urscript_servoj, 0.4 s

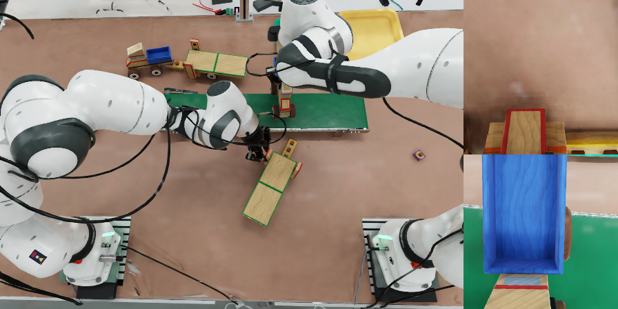R joints 45 16 -6 -106 -1 122 37, 483 -136 226, 2 -3 -100, 5 -100 3, 32. L joints -32 34 -29 -113 -27 155 -94, 285 -78 84, -25 -41 -88, 89 -45 -4, 31. Camera -22 4 1024, 31 4 -95, 1 -100 -4
servoj([0.7855, 0.2809, -0.1123, -1.8578, -0.0100, 2.1311, 0.6426]) # right
rq_move(163) # right
servoj([-0.5528, 0.5973, -0.5099, -1.9793, -0.4743, 2.7083, -1.6469]) # left
rq_move(165) # left

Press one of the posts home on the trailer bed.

servoj([0.8104, 0.3456, -0.0915, -1.8258, 0.0337, 2.1653, 0.7154]) # right
rq_move(255) # right
servoj([-0.5305, 0.4928, -0.5966, -2.2133, -0.7403, 3.0063, -1.7503]) # left
rq_move(255) # left
